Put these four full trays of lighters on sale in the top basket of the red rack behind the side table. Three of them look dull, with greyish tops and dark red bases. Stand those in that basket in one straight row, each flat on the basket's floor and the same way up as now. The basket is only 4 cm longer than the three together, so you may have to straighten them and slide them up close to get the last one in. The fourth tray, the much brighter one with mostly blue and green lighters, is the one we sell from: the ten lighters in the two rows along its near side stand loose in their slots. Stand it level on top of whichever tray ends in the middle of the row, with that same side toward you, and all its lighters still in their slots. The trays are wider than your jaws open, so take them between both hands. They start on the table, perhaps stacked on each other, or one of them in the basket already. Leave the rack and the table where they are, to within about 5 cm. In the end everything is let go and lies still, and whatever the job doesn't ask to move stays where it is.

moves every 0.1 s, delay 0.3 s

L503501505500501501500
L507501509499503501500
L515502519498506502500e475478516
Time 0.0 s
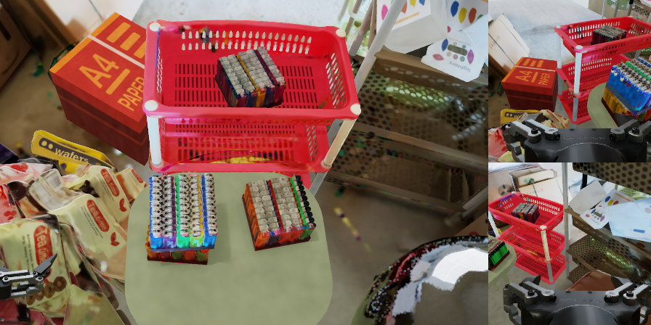C560 R682660337454561565582501557104e676649214 L435698320530558576594497465104e442661178

L519503526498508503500e466472525
L515505519498507503500
L515503519498507502494
L517503526498508503494
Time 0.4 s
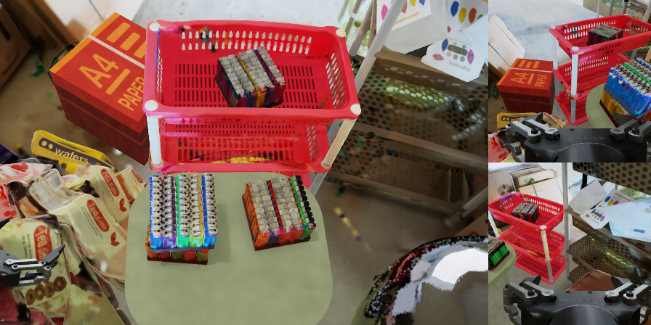C560 R682660337454561565582501557104e676649214 L440699327533560572591500458104e436657184

L521503530498509504495e468480538
L512503518499505502500e481479523
L512504517499506502500
L514504524498507503500
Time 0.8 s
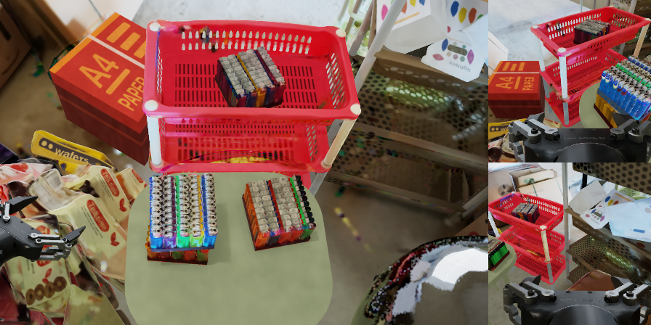C560 R682660337454561565582501557104e676649214 L447700337538564567586502449098e425652195

L520503530498509504500
L510502518499505503500
L510502518500505502494e489491527
L514503525499507503494e486491537
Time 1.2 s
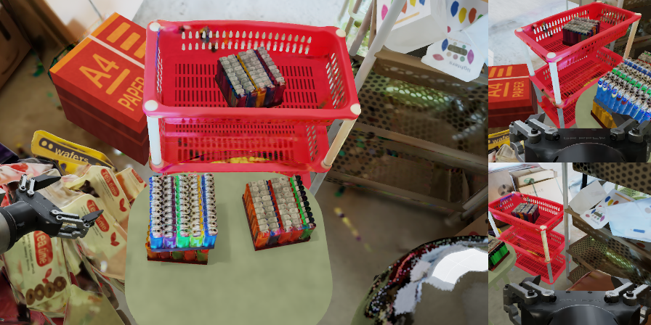C560 R682660337454561565582501557104e676649214 L454701346543567561580504440098e416647208

L522504530499509504495
L511503519499505503500
L511502519499505502500
L514503525499507503500
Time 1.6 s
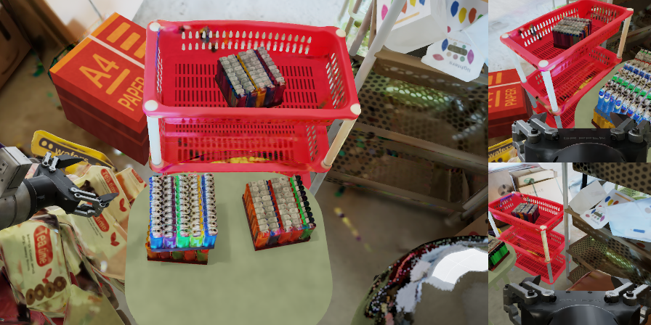C560 R682660337454561565582501557104e676649214 L460702355546569556573507432093e411645222

L521503530500509504500
L511502519500505503500
L511501519500505502494
L515502525499507503494
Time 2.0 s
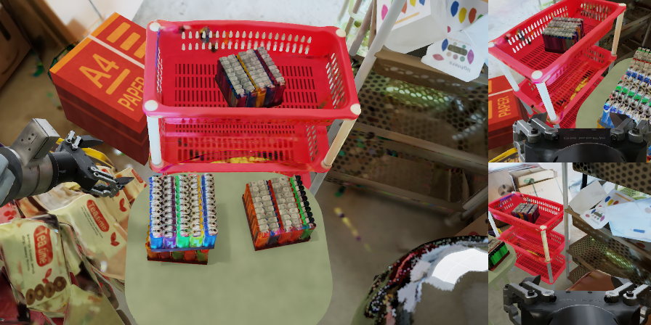C560 R682660337454561565582501557104e676649214 L466703364548571551566509426092e408645237

L521502531500508504495
L511501521500505503500
L510501520500505502500
L514502526500506503500
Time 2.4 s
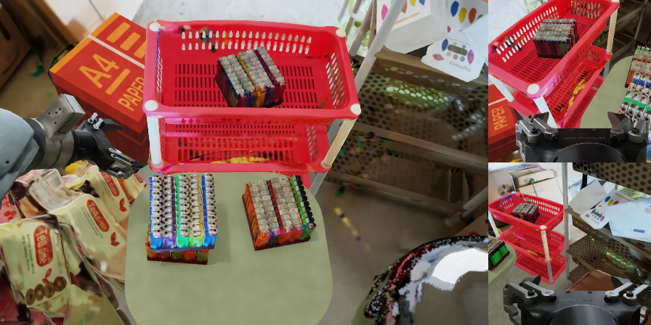C560 R682660337454561565582501557104e676649214 L473705374549574546558511420087e407646251

L521502531500508504500
L512502520500505503500
L511502520500505502494
L514504525500507503494
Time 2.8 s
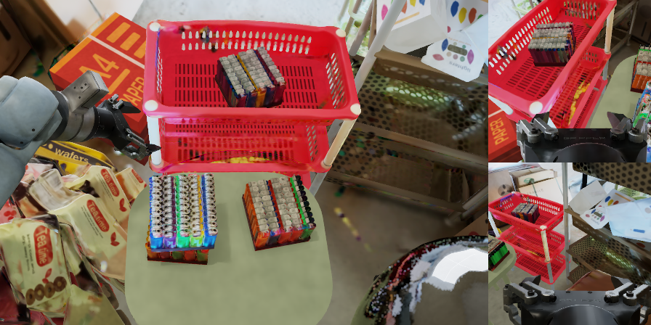C560 R682660337454561565582501557104e676649214 L479705383550576541550514414086e409646266

L520503531501508504495e516489543
L510502520501504503500e511488526
L509502520500505503500
L514503527500507503500
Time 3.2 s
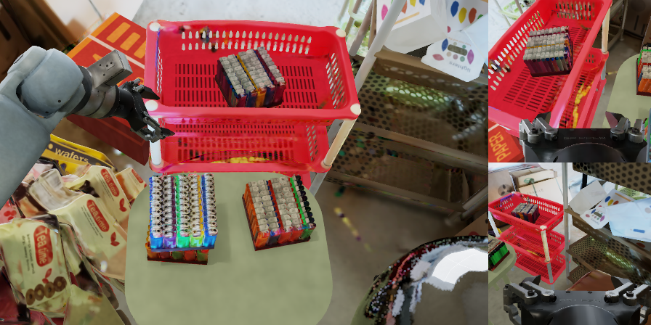C560 R682660337454561565582501557104e676649214 L486707392550578537541516410081e413644280

L521503532501508504500
L510502521501504502500
L509502520500504502494
L513504526500506503494
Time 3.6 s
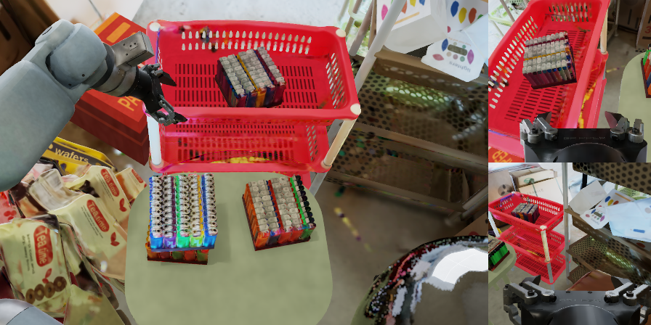C560 R682660337454561565582501557104e676649214 L493708402550580533531519407080e420641292

L521504531501508504495
L510502521501504503500
L507502520501504503500
L510503522501505503500
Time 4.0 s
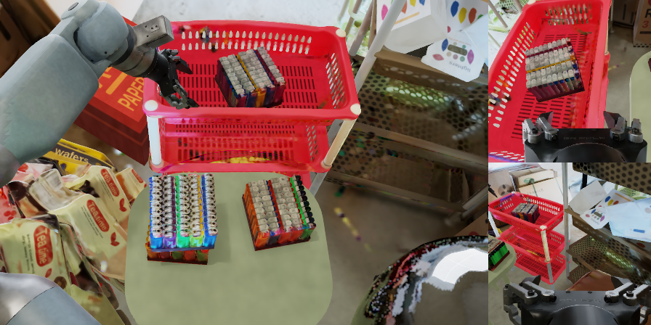C560 R682660337454561565582501557104e676649214 L500709411550582529521520404075e428640304

L515503523501505502500
L509503518501504502500
L502504512
L503503510500502501495
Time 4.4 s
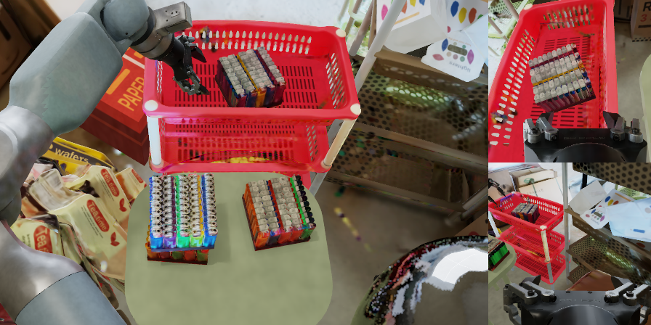C560 R682660337454561565582501557104e676649214 L505709419550583527514523404075e437640313

L504503509500502501495
L504503508500502502500
L502503506
L502502506
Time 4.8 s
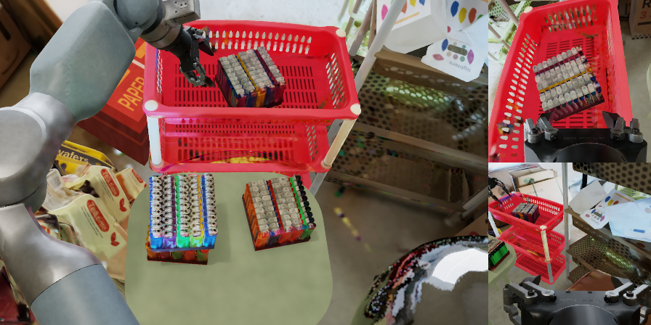C560 R682660337454561565582501557104e676649214 L507710424549583526510524403071e443640318

L501502505500501501500
L502503504
L502503503500501500500
L501503502
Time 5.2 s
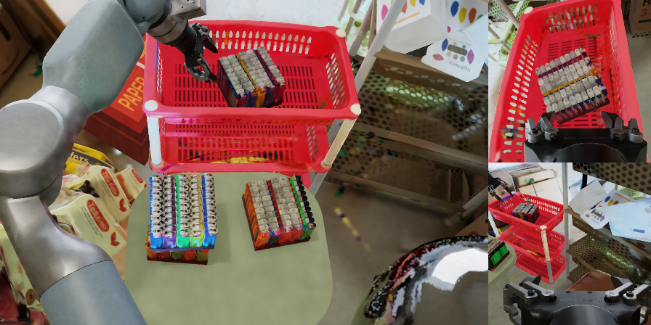C560 R682660337454561565582501557104e676649214 L508710426548584525508524403070e447640321

L500503502500501501500
L501502501
hold
hold
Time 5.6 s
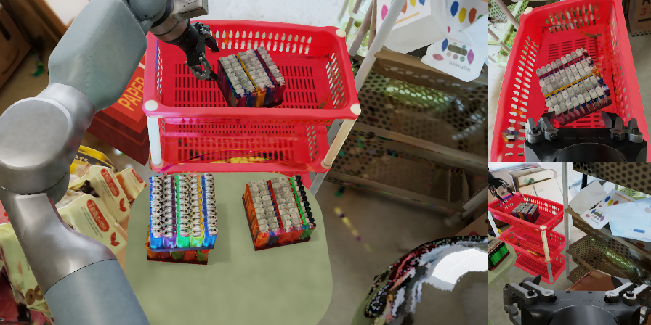C560 R682660337454561565582501557104e676649214 L509711428548584525507525403070e449640322

hold
L494507499
L490513499
L490525499
L493533500
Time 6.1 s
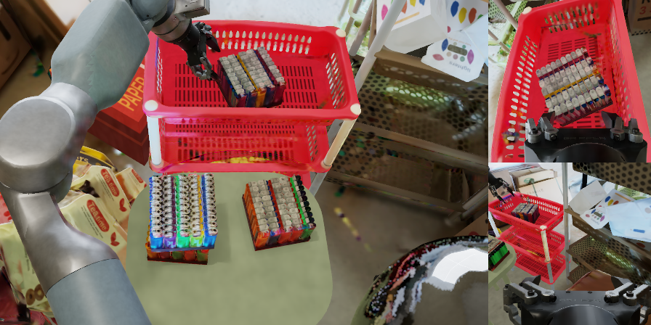C560 R682660337454561565582501557104e676649214 L509711428548584524506525403070e449641322

L501532499
L505526499
L515513501
L520505501
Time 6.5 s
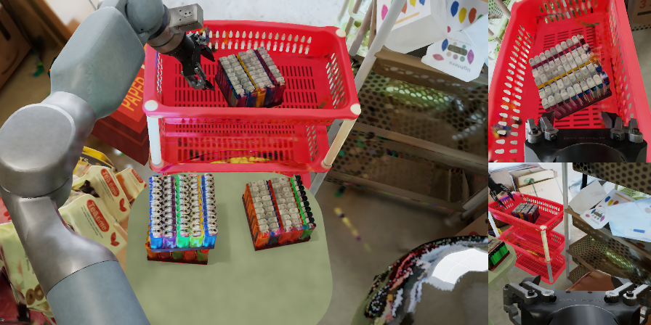C560 R682660337454561565582501557104e676649214 L507722427548584524506524403070e449645322

L526500502
L529499503
L538499502
L540499502
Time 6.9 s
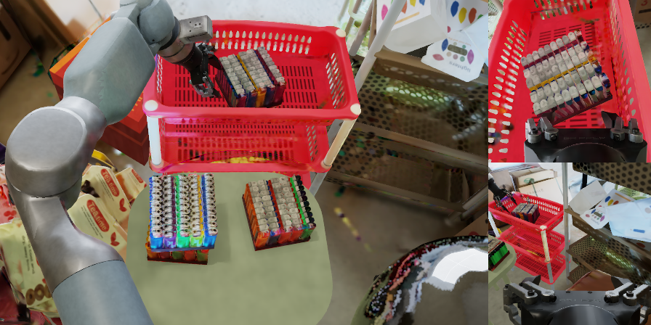C560 R682660337454561565582501557104e676649214 L512726428547585525507524403070e452647324

L539499502
L538499502
L538498501
L539499502
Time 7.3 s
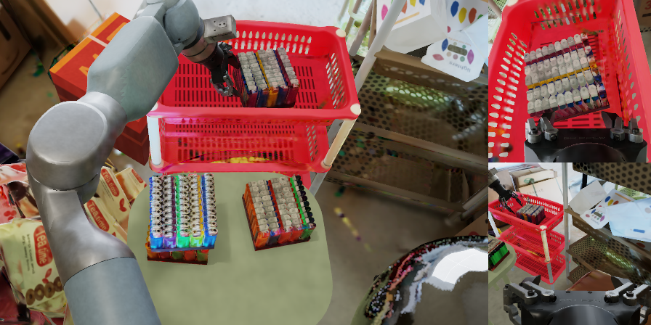C560 R682660337454561565582501557104e676649214 L524726430547585525507525403070e459647327

L539499502
L537498502
L532498501
L528499501
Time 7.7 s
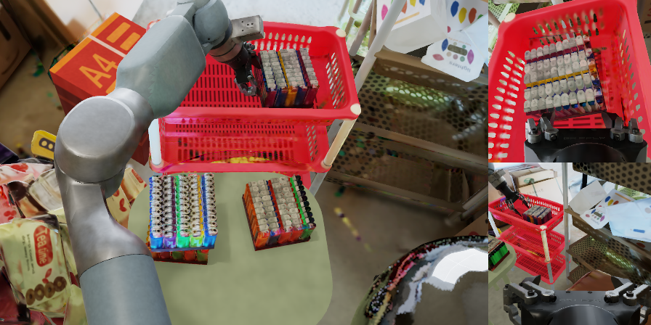C560 R682660337454561565582501557104e676649214 L538726431547585525507525403070e466648330

L521499500
L517499500
L511499499
L507500498
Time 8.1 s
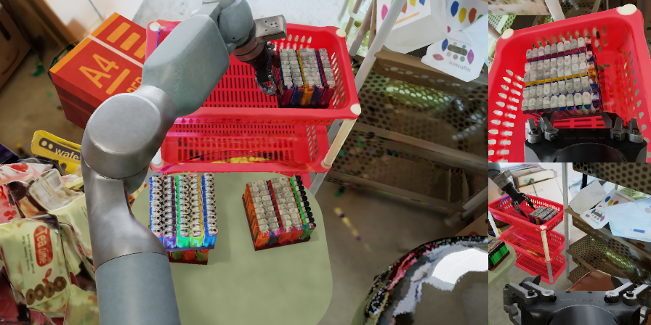C560 R682660337454561565582501557104e676649214 L547726432547585525506525403070e473648332

L499498498
L493496498
L492480499
L494463501
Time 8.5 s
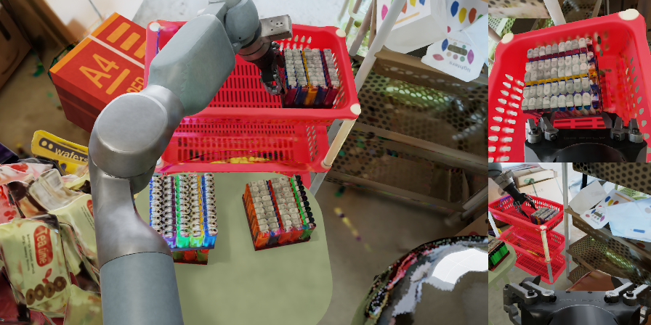C560 R682660337454561565582501557104e676649214 L548726432547585525506525403070e474648332

L499460502
L500469501
L499486499
L500494500
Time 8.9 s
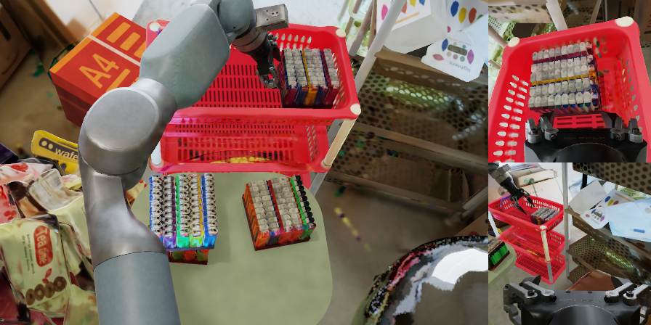C560 R682660337454561565582501557104e676649214 L545715432548584525506525403070e472644332

hold
hold
R495500501500499500500 L500499496500499499500
R490499501499497499500 L500498492
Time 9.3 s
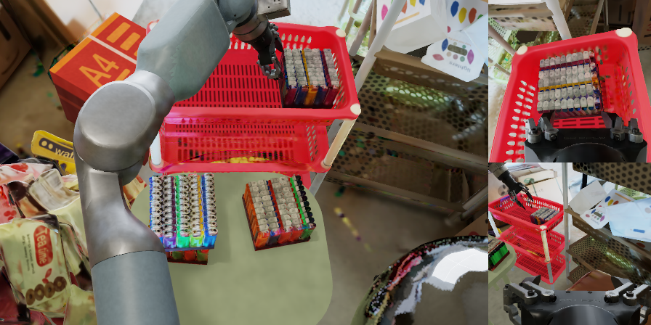C560 R682660337454561565582501557104e676648214 L545712432548584525506525403070e470641331

R477499503498493498491e501482502 L498498483500498500500
R467498505498490497491e502475504 L497498477500498501500
R477501503498493498493 L500498482
R477501503498493498488 L501498482500501501500
R470499504498491497490e503483508 L498498478500499501500
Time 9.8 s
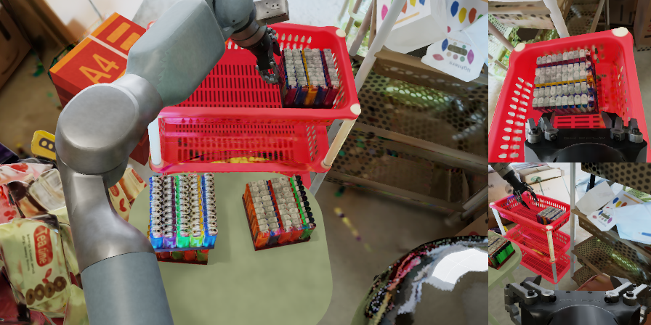C560 R674660338450563560577501564097e677645215 L543712427546585526510524403070e464641329

R463498505497489496492e504481510 L496498476500499501500
R464502505497490496488 L498499474500499502500
R463504506498490496490 L499498473
R465504505498490496493 L498498474500500501500e483486489
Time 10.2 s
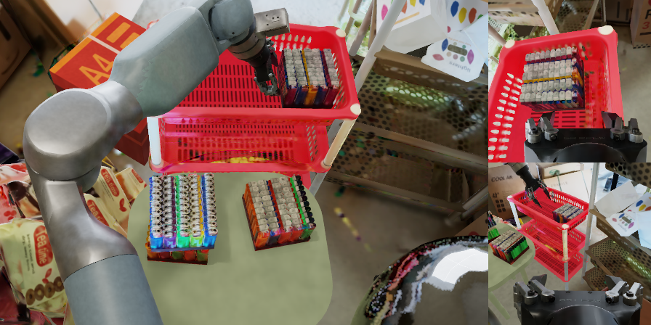C560 R663659340446566552569500572086e678640218 L541712419544586526510524403070e456639325

R466508505498490497489 L497500475500499502500e485484489
R466512506498490497490 L494502476500499503500
R467514506498490496493 L496503475500499502500
R468516505499490496490 L496503477
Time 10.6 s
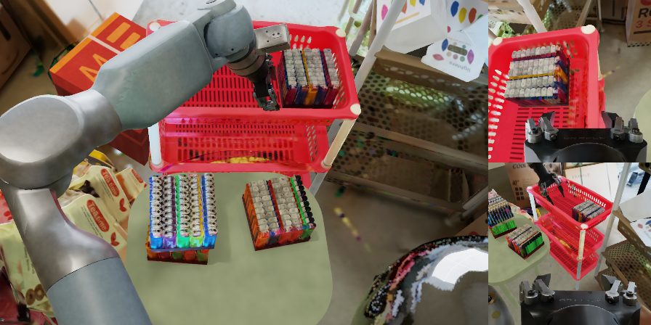C560 R649661342443570543559499581074e681638224 L540712409541587527512524404070e449637321

R469519505499491497491 L498503477500499501500e490484491
R470521504498492497494e506509519 L497502479e493479491
R470522504498491497490e506510521 L494503479500499503500
R468520505500491497492 L494504479
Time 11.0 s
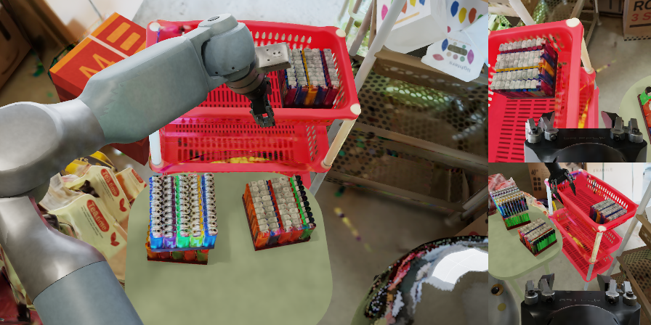C560 R637667345441573534548498588061e683639232 L539713400540588527514524404070e444634317

R470521505500492497494 L497504478500499502500
R469521503499491497490 L496504479e495482491
R470522504499491497491 L497503478500500501500e497477491
R470522504499491497494 L493503480500499503500
